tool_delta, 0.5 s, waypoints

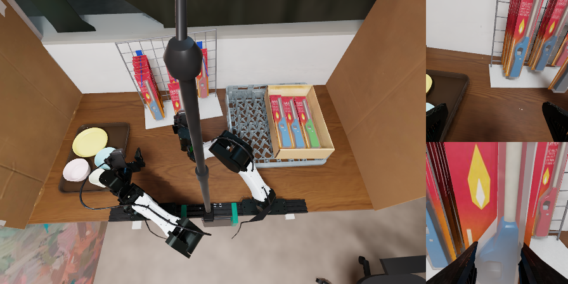R -161 789 606, -20 -4 98, 98 2 20, 36. L -372 776 393, -10 13 99, 99 -12 11, 91. Camera 976, -1 87 49, 100 1 0

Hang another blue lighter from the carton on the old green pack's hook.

R497502514500499499464 L500500500500500500500
